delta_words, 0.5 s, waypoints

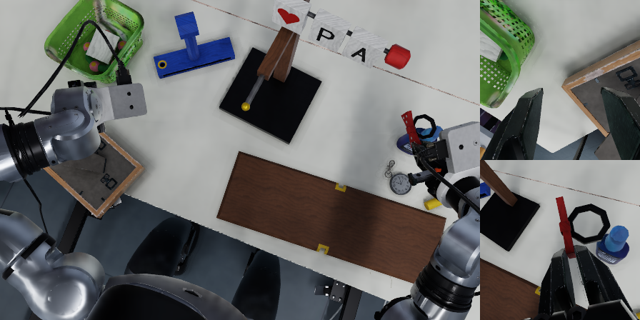R 270 663 150, -24 65 72, 96 5 28, 7. L -245 735 232, -16 94 29, 15 32 -94, 46. Camera 833, 0 98 19, 100 0 0

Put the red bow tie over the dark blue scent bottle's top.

R right 31 down 11 away 1 tipnear 1 cw 2 tipright 3 close 7 L right 36 away 31 tipaway 12 ccw 10 tipright 14 close 1
